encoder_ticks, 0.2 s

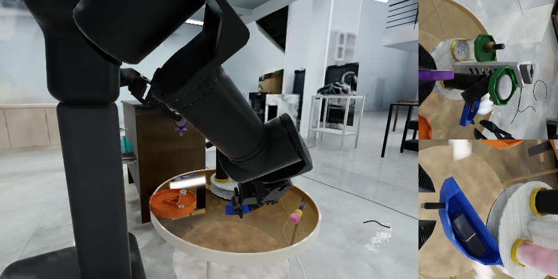R joints -8 -50 43 -75 -11 -7 42, 339 -247 65, 19 64 -74, 96 -28 1, 32. L joints 48 54 7 -140 27 21 -15, 289 152 282, 53 -66 -54, -78 -63 0, 10. Camera -2 -698 377, 44 87 -21, 89 -45 1
1961,1474,2533,1195,1921,1968,2527,32,2597,2665,2127,450,2358,2282,1876,10

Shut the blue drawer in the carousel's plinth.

1952,1494,2540,1220,1932,1964,2525,33,2597,2665,2127,450,2358,2282,1876,0
